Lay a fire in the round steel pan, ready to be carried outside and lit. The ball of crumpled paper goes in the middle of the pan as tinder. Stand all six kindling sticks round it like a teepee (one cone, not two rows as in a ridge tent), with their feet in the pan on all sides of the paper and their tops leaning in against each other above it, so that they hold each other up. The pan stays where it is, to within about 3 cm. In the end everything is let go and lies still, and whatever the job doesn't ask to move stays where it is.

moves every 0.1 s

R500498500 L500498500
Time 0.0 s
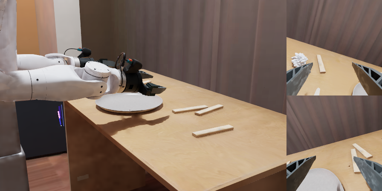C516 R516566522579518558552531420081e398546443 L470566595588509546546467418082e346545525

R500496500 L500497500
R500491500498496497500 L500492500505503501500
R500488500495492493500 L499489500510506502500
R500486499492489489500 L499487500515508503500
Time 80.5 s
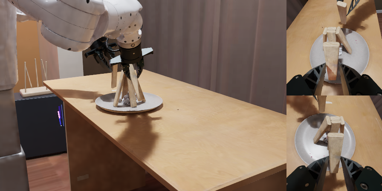C516 R493563522507584554595477523024e465506412 L473564557554576463428518433024e364501604

R478512506509511511490 L497509475491489503490
R485510504505507507490 L498506482494494502490
R488510505504506506490 L500507487495495502490
R492508507505506506490 L504507490495494501490e501515493
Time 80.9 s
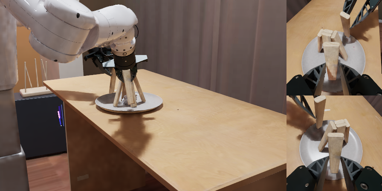C516 R488566525505580560598485512024e461511410 L472566552555575463435511425024e364505603

R492509506505505507490 L503508489496495501490e501515493
R495508505504505505490 L502507492496495501490
R496507504502504504490 L501505493497496501490
R496506504503504505490 L502505495497495501490
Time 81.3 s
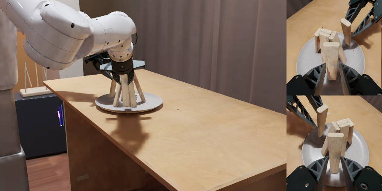C516 R485569527503576565600493504024e458515410 L473569549557573463441505419024e364510600

R499506505504505506490 L503505495496494501490
R499507504505506506490 L503505495496494502490
R499506504504505505490 L503505497497495502490
R499504501501502503490e500499499 L502502498498498500490
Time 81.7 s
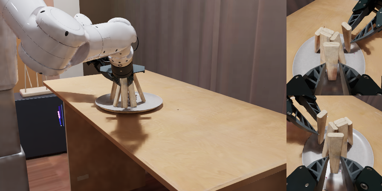C516 R484571529502572569600500498024e456518410 L475571547559573464447501415024e364513599

Re503496500
R502500499
hold
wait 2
R501501503 L502502500
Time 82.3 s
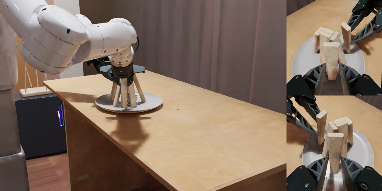C516 R485571529502573569600500498024e456517410 L475571547559572464448500415024e364513598

R502502506 L504503499
R501502506 L504503497
R501502504 L504502496
R500503504 L504503497
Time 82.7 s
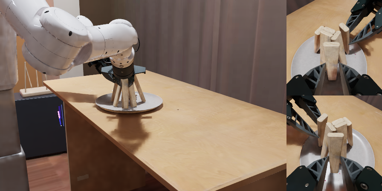C516 R485572531502572569600500497024e457518412 L476572547559572464448500415024e365514598

R500503503 L503503498
R499502502 L502503498
L501501498
L500500498
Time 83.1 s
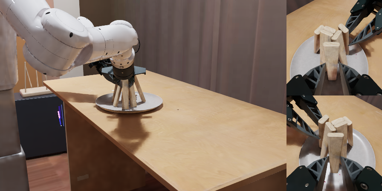C516 R485572531502573569600500497024e457519413 L477573547559572464448500415024e366515598

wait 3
R500500500500500500514 L500500499500500500514
R500500500500500500513 L500500499500500500513
R500500500500500500511 L500500499500500500511
hold
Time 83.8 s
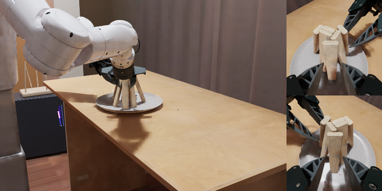C516 R485572531502573569600500497035e457518412 L477573546559572464448500415036e365515598

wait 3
R500497497 L497496501
R500493493 L495493503
R500486486 L490487509
R500482481 L485482511
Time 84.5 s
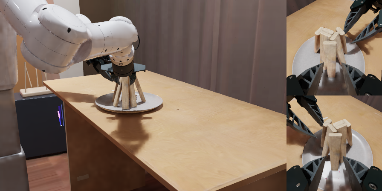C516 R485568528501572569600500498035e457515409 L474569548559572464448500415036e362512599

R500480476 L480479514
R500480472 L477478515
R500480470499500499540 L476478517500500500540
R500480470499500499540 L477478516500500500540
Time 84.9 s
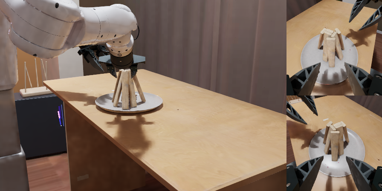C516 R485560518502572569600500497058e455506400 L465561553559572463447500415058e354504602

R500485477499500500532 L483484513501500500532
R500491484499500500513 L489490508501500500513
R500497492 L495496503
R500500497 L498498502
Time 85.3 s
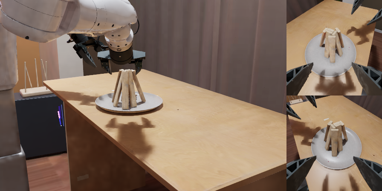C516 R485556513502572569600500498080e454499396 L461557556559573464447500415080e349500603

hold
hold
hold
hold
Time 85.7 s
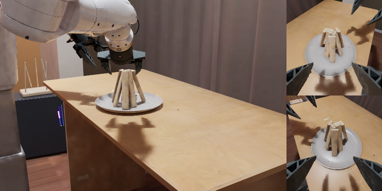C516 R485556513502572569600500498080e454499396 L461557556559573464447500415080e349499603

hold
hold
hold
hold
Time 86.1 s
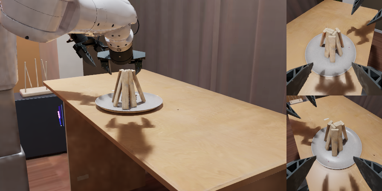C516 R485556513502572569600500498080e454499396 L461557556559573464447500415080e349499603

hold
hold
hold
hold
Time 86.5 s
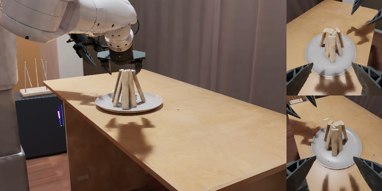C516 R485556513502572569600500498080e454499396 L461557556559573464447500415080e349499603

done
